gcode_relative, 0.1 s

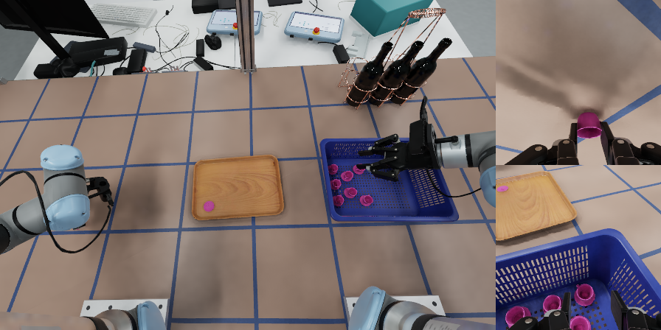R 486 -337 119, 25 69 -68, 94 -34 0, 43. L 342 584 26, -35 47 -81, -80 -60 1, 27. Camera 225 -13 697, 41 3 -91, -2 -100 -5

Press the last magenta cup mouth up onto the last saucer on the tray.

T1 G91 G1 X-0.4 Y2.7 Z3.7 A0.0 B0.0 C0.0 S43.7
T2 G91 G1 X0.0 Y-0.1 Z-0.5 A-0.1 B-0.3 C0.2 S16.3
